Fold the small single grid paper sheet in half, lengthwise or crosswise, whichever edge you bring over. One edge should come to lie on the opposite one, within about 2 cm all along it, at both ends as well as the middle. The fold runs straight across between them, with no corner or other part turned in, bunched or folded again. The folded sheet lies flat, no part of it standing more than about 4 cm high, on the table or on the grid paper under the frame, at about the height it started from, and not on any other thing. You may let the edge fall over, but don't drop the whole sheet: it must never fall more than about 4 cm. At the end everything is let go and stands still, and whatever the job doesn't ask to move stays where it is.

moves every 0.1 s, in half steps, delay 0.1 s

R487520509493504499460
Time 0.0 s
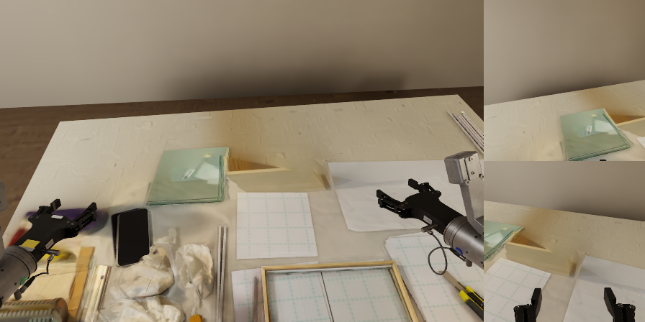C544 R577642369467530589594500535070e618672253 L417637358518526595598500482071e394669233

R472542519485508497460
R458550524482508496465e506486542
R455548525483508497484e510478546
R464546523484508495494
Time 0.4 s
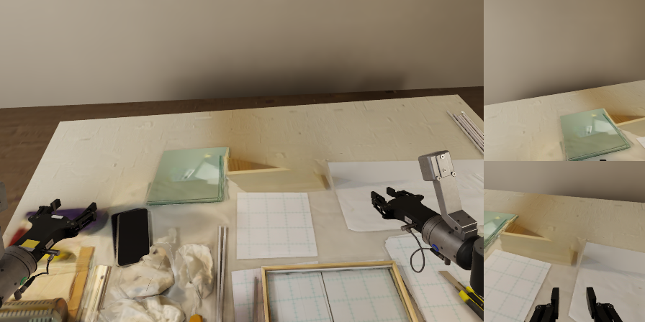C544 R572651373473540587596502528027e618672258 L417637358518526595598500482071e394669233

R463546524482508496500
R457546526483508497500e496482558
R459540525486506498500e506470551
R468546525483508493500
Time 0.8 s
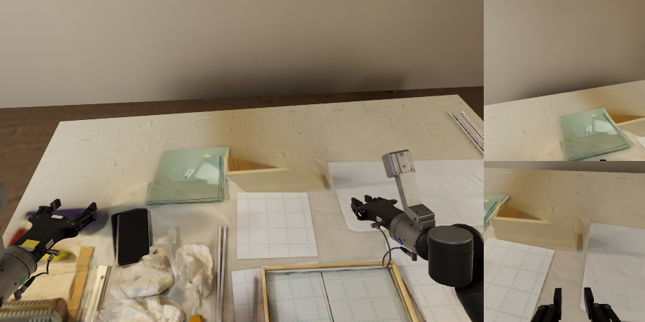C544 R564661378480552583598504522024e616670269 L417637358518526595598500482071e394669233

R463548528481510494500
R456542525483508497500e481486559
R456542525484506499500e483478556
R467546528484510495500
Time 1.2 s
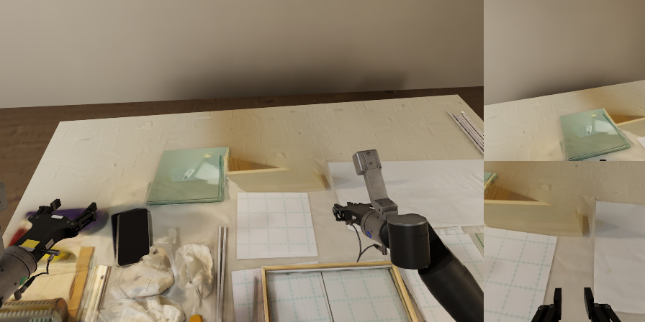C544 R557673383488565575599503513024e611668281 L417637358518526595598500482071e394669233

R464544525485508497500
R458542524484506499500e470484551
R464540523484508499500e478474549
R475530522488508495500
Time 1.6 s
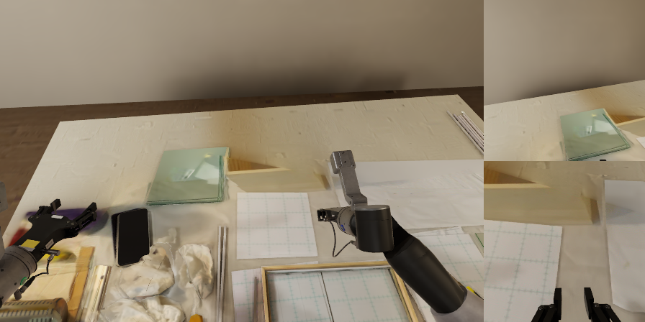C544 R551682387493573568600503507024e606667290 L417637358518526595598500482071e394669233

R477524516491504496500
R482516509493502499500e496476522
R487514509496502500500e506468520
R495510512496504497500
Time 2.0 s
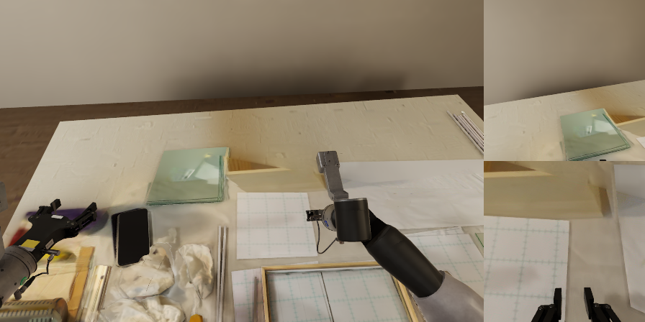C544 R546688390497578563600501504024e603663296 L417637358518526595598500482071e394669233

R493512508495502498500
R489510505495502498500e499476516
R492510506e505468518
R496504509499502498500
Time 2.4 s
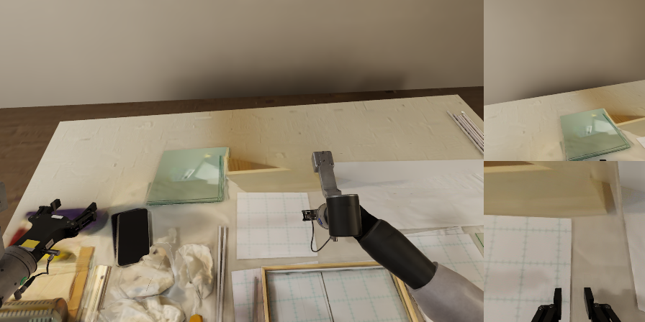C544 R544691391498580560600501502024e602659299 L417637358518526595598500482071e394669233

R495506507497502499500
R493506504e502474513
R496502502e507474510
R506496504
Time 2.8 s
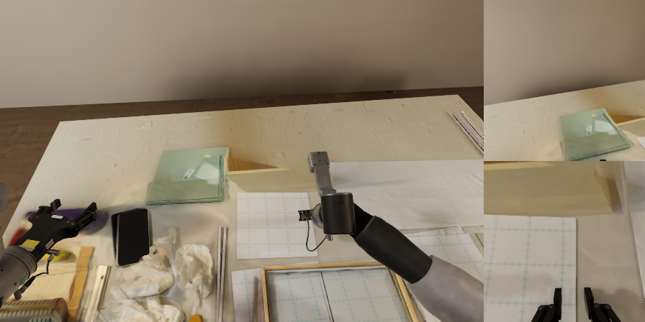C544 R543692391499581559600501501024e602656301 L417637358518526595598500482071e394669233

R502498504
hold
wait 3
R498512505
R498522510
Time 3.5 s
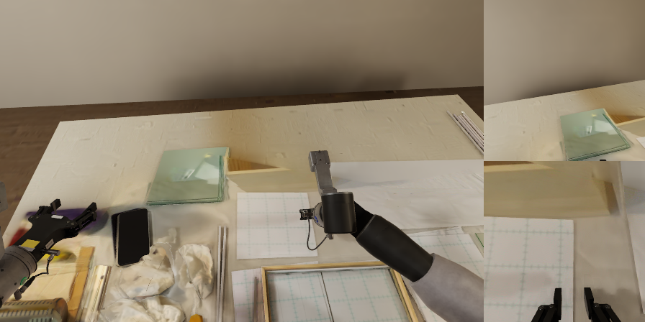C544 R544692393499580560600500501024e603655301 L417637358518526595598500482071e394669233

R499528507
R500526504e503484505
R499520503e505480506
R505512506
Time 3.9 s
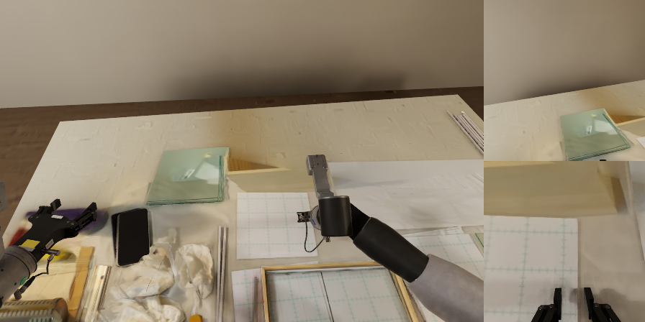C544 R543697394499581559600501501024e603655301 L417637358518526595598500482071e394669233

R504512507
R502512504
R500512500e502488504
R500512500e503484505
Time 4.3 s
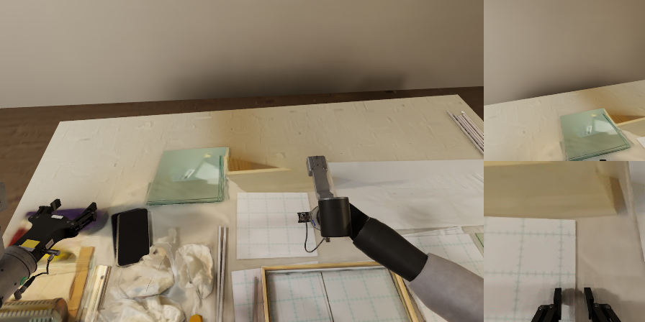C544 R543699395499580559600501501024e603654302 L417637358518526595598500482071e394669233

R504508500499500498484
R504506498499500498484
R504506498497502499490
R504504498
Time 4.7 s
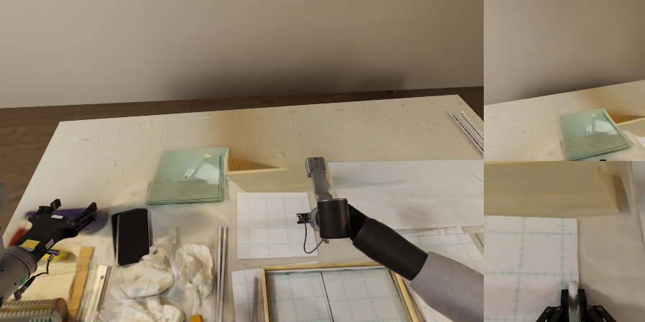C544 R543699395499581559600500501009e603652302 L417637358518526595598500482071e394669233

R502502499
hold
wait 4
R502480499500500500495
R502458499500500500495
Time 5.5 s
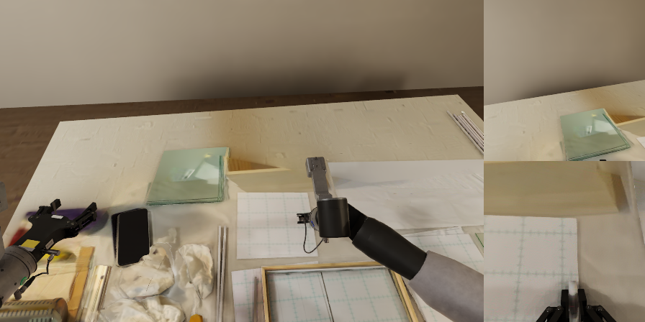C544 R544699394500582558600500500009e603651303 L417637358518526595598500482071e394669233

R493418504503498501495
R486390507504498500506
R464382509e481440532
R441388508e473412540
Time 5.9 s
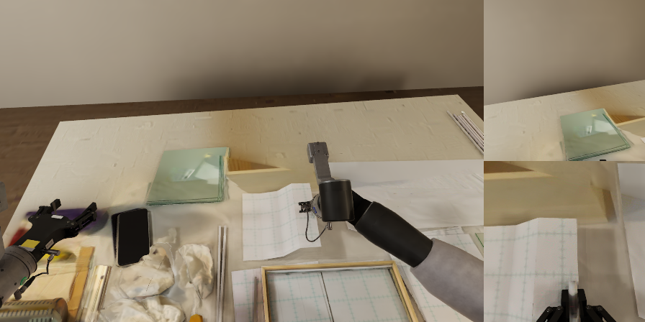C544 R541683394500582557600500500009e601644306 L417637358518526595598500482071e394669233

R433418509
R431444510
R428466503e455442530
R428484503
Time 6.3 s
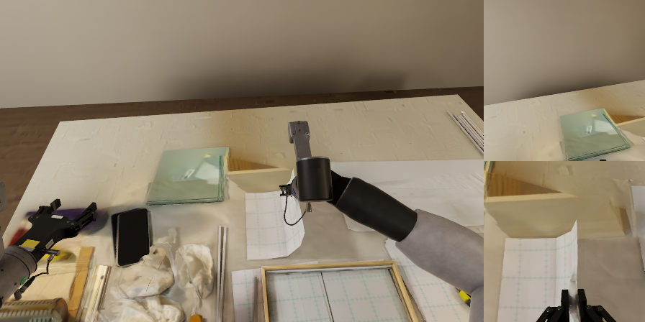C544 R529673395500582558600500500009e595634312 L417637358518526595598500482071e394669233

R428498505
R428516501
R432530499
R436542499e454500515
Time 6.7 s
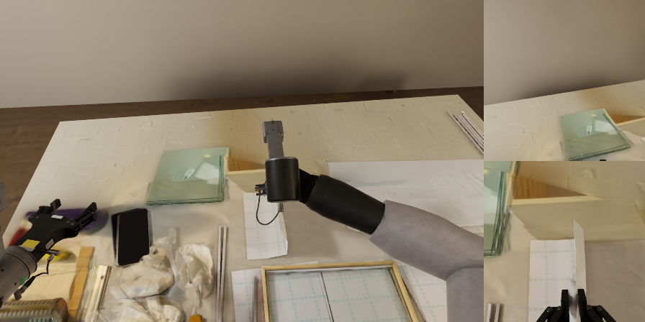C544 R514674395500581559600500500009e584630317 L417637358518526595598500482071e394669233

R437550496e453502513
R459530499
R463536499
R460552500
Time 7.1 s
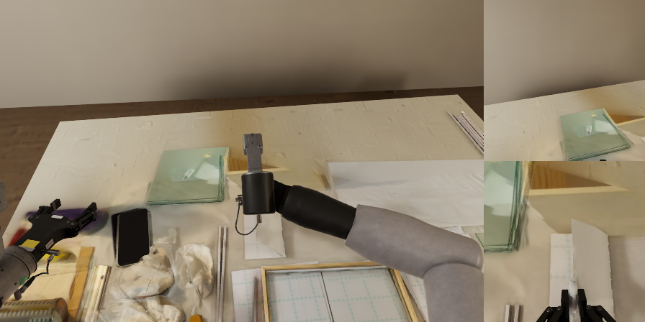C544 R506681395500581559600500501009e577632319 L417637358518526595598500482071e394669233

R455564496
R466560495
R476556497
R486540498
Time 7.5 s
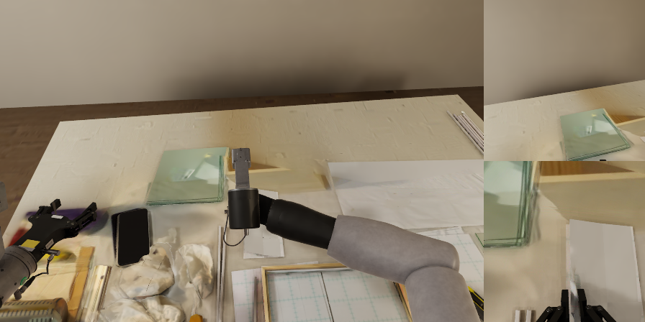C544 R499694395500581559600500501009e571636320 L417637358518526595598500482071e394669233

R490526498
R493508499501500502514
R495502498500500500509
R497484499500500500505e501482502
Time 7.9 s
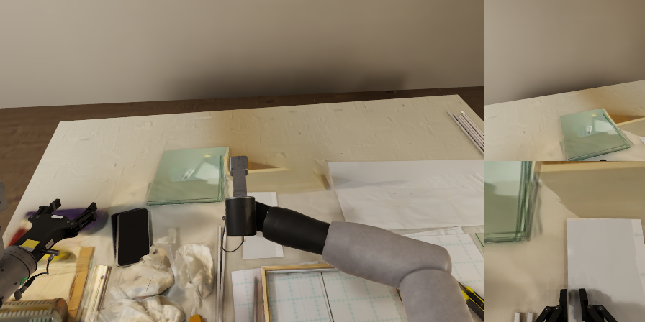C544 R498698395500581559600499500018e570637320 L417637358518526595598500482071e394669233

R497470499e502476504
R504434498510498502500
R510414488514498502500
R517408476521500503522
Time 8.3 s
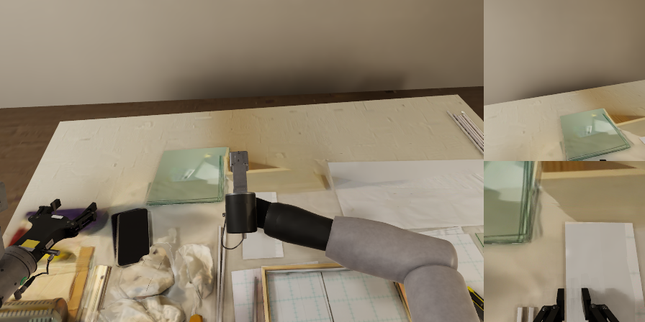C544 R500688393500579562600499500018e573633320 L417637358518526595598500482071e394669233

R524412468523500502522
R523434466519496502514
R520448474514498502500
R512474485507500501500e520460494
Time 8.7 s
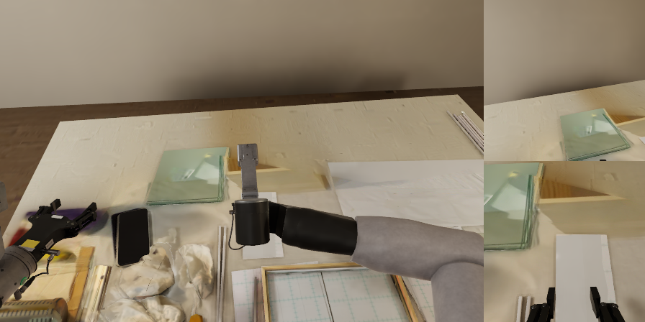C544 R504675387500571571600500500039e580628318 L417637358518526595598500482071e394669233

R503484496
R498494501
R497496499
R497496499
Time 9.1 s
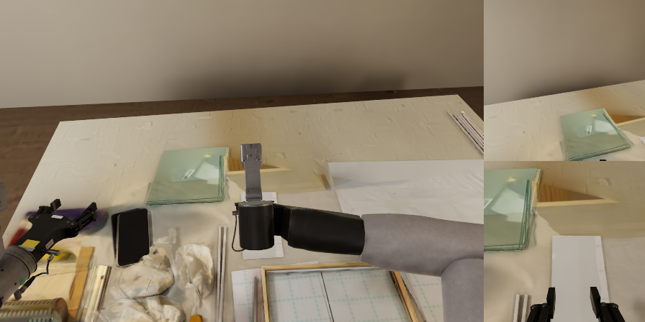C544 R505674387500569572600500500039e582624318 L417637358518526595598500482071e394669233

R497496499
hold
hold
hold
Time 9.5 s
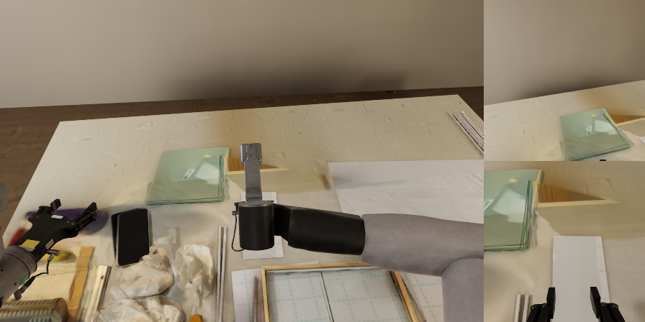C544 R505673387500569572600500500039e582624318 L417637358518526595598500482071e394669233

hold
hold
hold
hold
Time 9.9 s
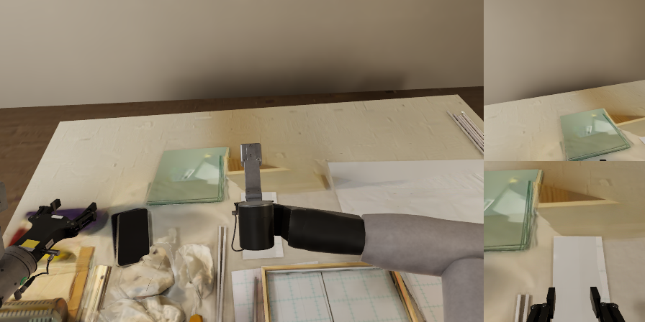C544 R505673387500569572600500500039e582624318 L417637358518526595598500482071e394669233

hold
hold
hold
hold
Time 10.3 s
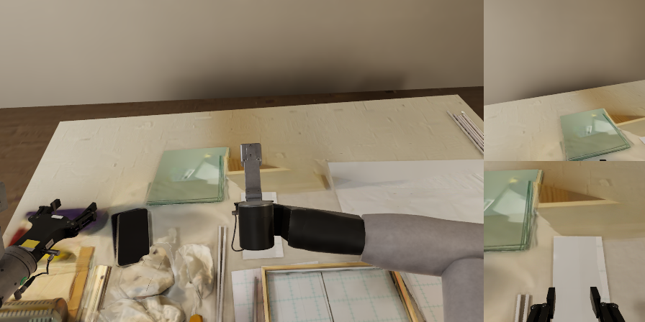C544 R505673387499569572600500500039e582624318 L417637358518526595598500482071e394669233

hold
hold
hold
hold
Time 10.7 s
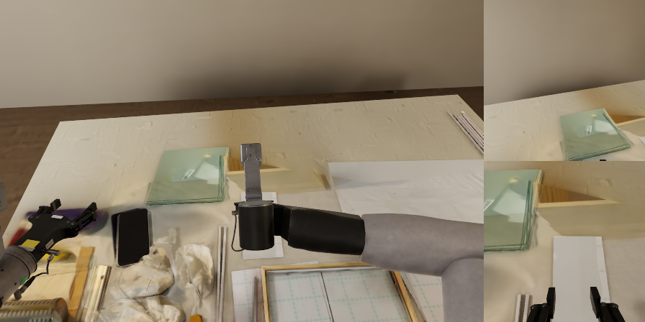C544 R505673387499569572600500500039e582624318 L417637358518526595598500482071e394669233

done
